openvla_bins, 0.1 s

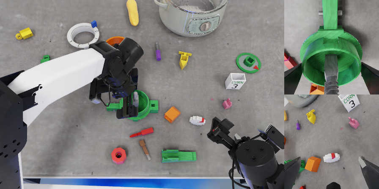R 216 90 605, -7 -45 89, 74 57 35, 85. L -24 20 725, 26 45 85, -1 -88 47, 84. Camera 706, 2 -46 -89

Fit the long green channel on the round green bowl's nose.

123 131 130 117 125 136 225 128 128 128 128 128 128 124
